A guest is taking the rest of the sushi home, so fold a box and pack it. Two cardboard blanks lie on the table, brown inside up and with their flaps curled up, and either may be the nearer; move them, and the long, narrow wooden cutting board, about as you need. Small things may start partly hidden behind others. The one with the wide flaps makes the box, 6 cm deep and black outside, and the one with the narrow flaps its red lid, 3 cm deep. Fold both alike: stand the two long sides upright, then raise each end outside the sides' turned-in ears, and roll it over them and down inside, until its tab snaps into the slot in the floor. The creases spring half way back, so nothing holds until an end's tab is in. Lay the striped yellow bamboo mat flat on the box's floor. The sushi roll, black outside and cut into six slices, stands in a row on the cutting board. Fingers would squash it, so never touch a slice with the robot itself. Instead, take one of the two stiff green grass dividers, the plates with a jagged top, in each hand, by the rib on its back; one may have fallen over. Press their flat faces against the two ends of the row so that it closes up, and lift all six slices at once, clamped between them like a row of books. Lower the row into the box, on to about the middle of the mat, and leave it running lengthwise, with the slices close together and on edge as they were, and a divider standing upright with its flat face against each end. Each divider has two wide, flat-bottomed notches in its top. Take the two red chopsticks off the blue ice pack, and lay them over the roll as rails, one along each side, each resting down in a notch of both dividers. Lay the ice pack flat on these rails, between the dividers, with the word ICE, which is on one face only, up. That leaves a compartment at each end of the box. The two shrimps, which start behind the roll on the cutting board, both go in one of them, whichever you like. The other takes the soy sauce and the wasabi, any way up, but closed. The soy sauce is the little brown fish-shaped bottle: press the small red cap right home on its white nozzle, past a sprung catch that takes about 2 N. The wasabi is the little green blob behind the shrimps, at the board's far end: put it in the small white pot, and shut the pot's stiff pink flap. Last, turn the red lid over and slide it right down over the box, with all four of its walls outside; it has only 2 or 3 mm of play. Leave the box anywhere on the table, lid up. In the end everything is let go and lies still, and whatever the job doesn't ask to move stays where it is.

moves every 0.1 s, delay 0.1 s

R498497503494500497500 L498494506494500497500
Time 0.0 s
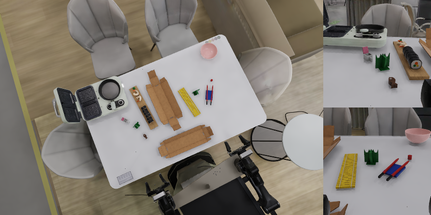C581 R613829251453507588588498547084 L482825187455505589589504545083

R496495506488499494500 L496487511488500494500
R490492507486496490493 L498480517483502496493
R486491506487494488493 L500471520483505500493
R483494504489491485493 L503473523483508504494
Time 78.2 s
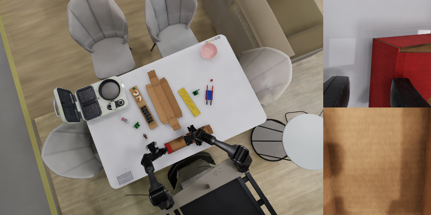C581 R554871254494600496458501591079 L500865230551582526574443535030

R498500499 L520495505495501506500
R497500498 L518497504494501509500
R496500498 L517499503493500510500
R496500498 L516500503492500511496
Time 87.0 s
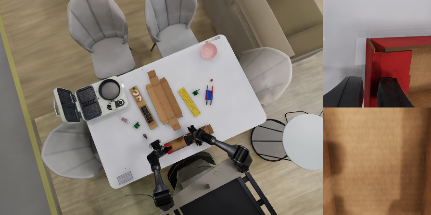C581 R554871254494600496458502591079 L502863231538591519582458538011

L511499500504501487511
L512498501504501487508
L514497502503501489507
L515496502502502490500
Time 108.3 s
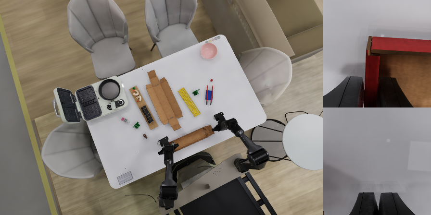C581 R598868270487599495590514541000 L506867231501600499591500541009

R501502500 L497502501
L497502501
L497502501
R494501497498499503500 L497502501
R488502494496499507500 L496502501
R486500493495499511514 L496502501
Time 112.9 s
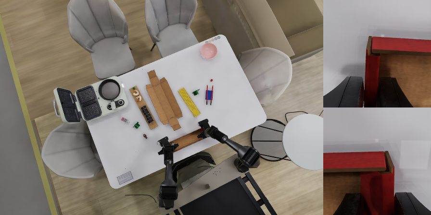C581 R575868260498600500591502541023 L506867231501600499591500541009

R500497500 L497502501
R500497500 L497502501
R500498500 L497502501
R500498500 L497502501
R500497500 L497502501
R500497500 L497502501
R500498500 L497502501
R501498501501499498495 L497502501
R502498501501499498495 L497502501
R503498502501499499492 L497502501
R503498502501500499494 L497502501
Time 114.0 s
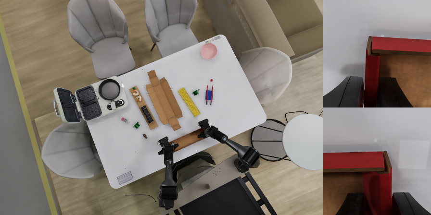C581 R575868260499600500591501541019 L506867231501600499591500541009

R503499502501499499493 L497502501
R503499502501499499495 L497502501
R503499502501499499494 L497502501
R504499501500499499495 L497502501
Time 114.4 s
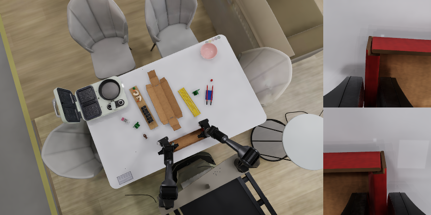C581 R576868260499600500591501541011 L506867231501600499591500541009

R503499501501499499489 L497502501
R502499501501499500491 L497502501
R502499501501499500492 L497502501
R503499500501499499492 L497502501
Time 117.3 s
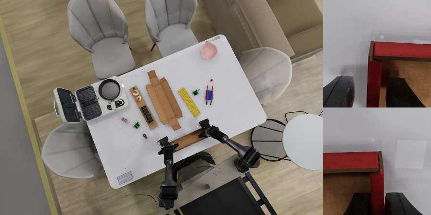C581 R577868261500600500591500542008 L506866231501600500591499541023

L498451499
L497456498
R504498502 L494466513504499502506
R508497503 L491477527507499504506
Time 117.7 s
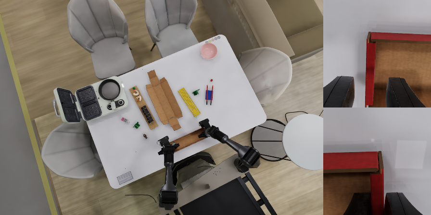C581 R577868261500600500591500542008 L507855232501600500592499540023

R512496504 L490481539510499505500
R510497504 L491487530507499505500
R515498506 L491487531508499505507
R522499508 L490485536510499505507
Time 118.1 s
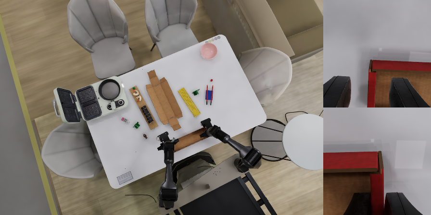C581 R580867262500600501591500541008 L505851242497600508592499540030

R526499510 L489483542512498505500
R520499508 L491484534510498504500
R518499507 L491484530509499504506
R516500506 L492483527509499504506
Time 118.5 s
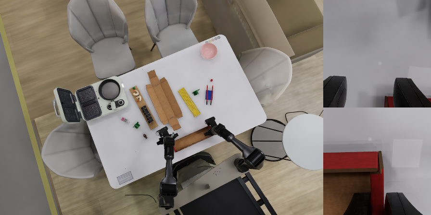C581 R587867264501600500591499541008 L503851252494599515591500540035

R515500506 L492482526509499504500
R512501505 L493481523509499503500
R510501504 L494481520508499503500
R507501504 L494481518508499503500
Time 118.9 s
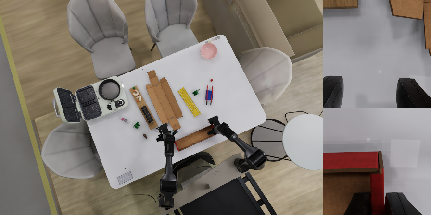C581 R593867266501600501591499542008 L501851259491598520591500541040

R506500503 L494481516507499503500
R505501503 L495480515507499503500
R505501502 L495480515507500502500
R505501502 L495479515508500502500
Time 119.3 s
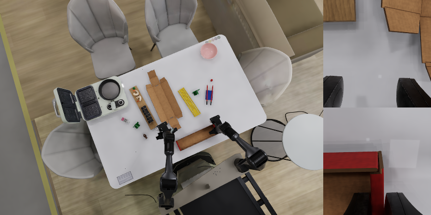C581 R596867267501600501591499542008 L501851262489597522591501541040

R503501502 L496479512507500502500
L496479510506499502500
L496480508506499502500
L496480506506499502500
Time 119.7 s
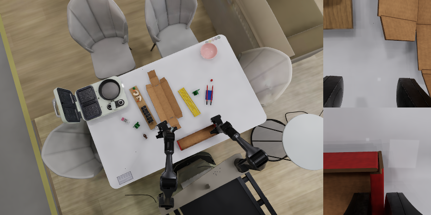C581 R597867267501600501591499542008 L500851264489597524591500541040

L496480505505500502500
L497480506505500502500
L497480505505500502500
L497480505505500501500
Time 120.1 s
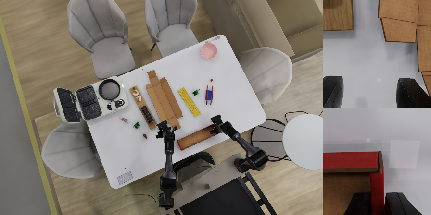C581 R597867268500600501591499542008 L500851265489596524591500541040

L497480505505500501500
L497480505505500501500
L497480505505499501500
L497480505505499501500
L497480505505499501500
L497480505505500501500
L500500500500500500500
L500500500
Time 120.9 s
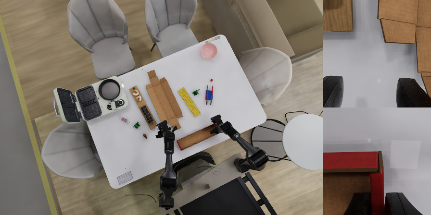C581 R597867268500600501591500542008 L500851265489596524591500541040

hold
L500494500
L500491501
L500490501
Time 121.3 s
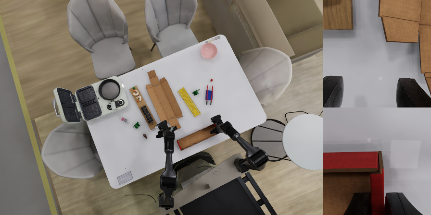C581 R597867268500600500591500542008 L500853265489597522591501541040

L500490501
L499487501
L499484501
L499484502
L499484502
L499485501
L498486501
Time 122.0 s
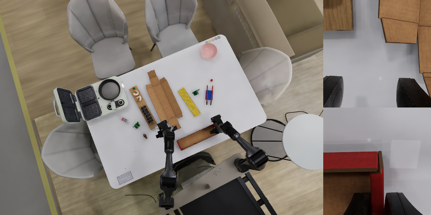C581 R597867268500600500591500542008 L500852265488597522591501541040

L498486501
L498486501
L498486501
L498485502
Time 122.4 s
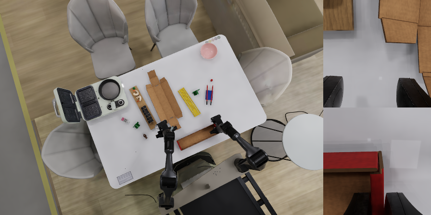C581 R597867268500600500591500542008 L500851265488597522591501542040

L498485502
L498485501
L498487501
L498487501
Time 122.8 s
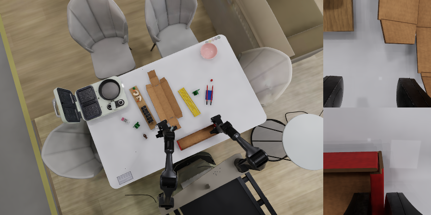C581 R597867268500600500591500542008 L500850265488597522591501542040

L498487501
L498488501
L498488501
L498488501
L498488501
L498488501
L498488501
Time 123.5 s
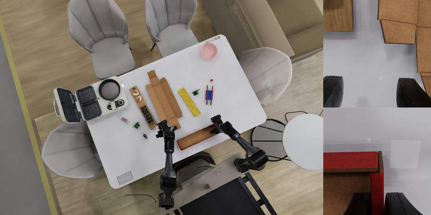C581 R597867268500600500591500542008 L500850265488597522591501541040

L499490500
L500491500
L500493500
L500494500
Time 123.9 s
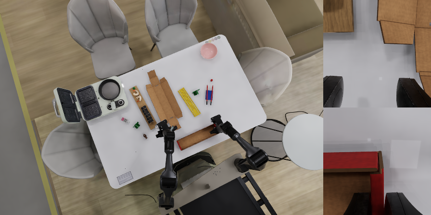C581 R597867268500600500591500542008 L500849265488597523591501541040

L500494500
L500494501
L499494500
L499495500
L500496500
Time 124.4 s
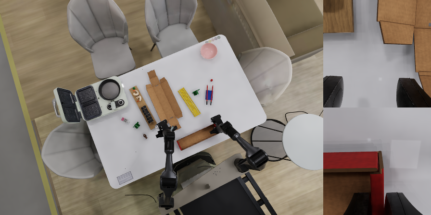C581 R597867268500600500591500542008 L500848265488597523591501541040

L500497500
L500497500
L500497500
L500497500
L500497500
hold
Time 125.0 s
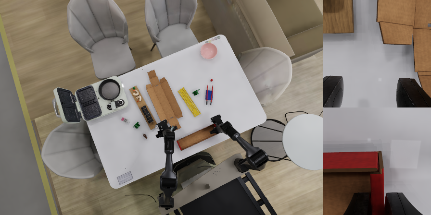C581 R597867268500600500591500542008 L500848265488596524591501541040

hold
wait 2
L499499501502500500500
L499496502504500501500
L499496503505500501500
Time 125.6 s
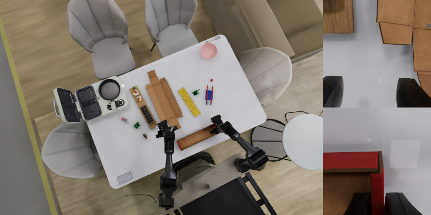C581 R597867268500600500591500542008 L500847265489596524591500541040

L499499502504499501500
L498502502
L498504501
L498504501
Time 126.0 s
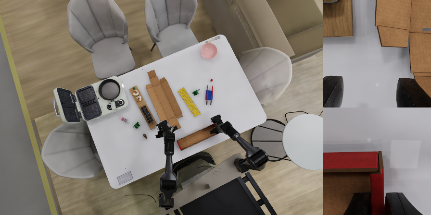C581 R597867268500600500591500542008 L500845266489595527591499541040

L498504501
L497503501
L498503501
L498502501
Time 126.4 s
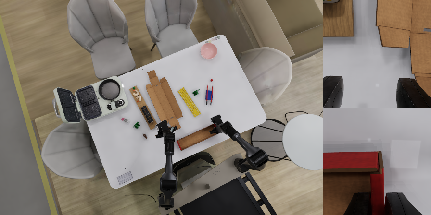C581 R597867268500600500591500542008 L500846266488595528591499542040

L498502501
L499502501
L499502501
L498502501
L498502501
L498502501
L499502501
L499502501
hold
L499502500
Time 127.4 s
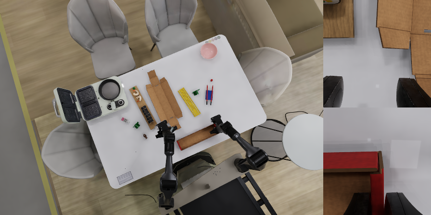C581 R597867268500600500591500542008 L500846266488595528591499542040

L499502500
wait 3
R512499504 L497499516504500502506
R524500508 L495497531507500503506
R533500510 L493496543510500505500
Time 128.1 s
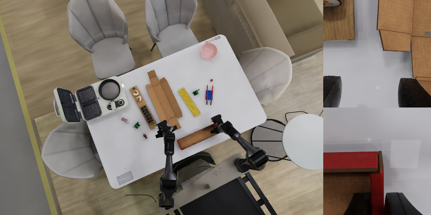C581 R599867268500600500591500541008 L499846268487595530591500542044

R524499507 L495498532508500504500
R525498507 L495497533508500504506
R528497509 L495495538510500504506
R534498510 L495493545512500504500
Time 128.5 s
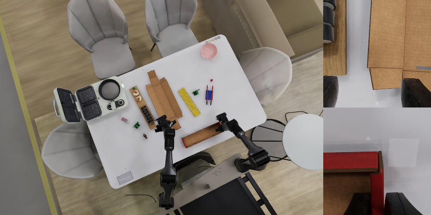C581 R606868271500600500591500541008 L497846277483592536591500542048

R524498507 L497494533509500503500
R526498507 L499494519506501502500
R531498509 L500493509503501501500
R533498510501499499492 L500492505503501501500
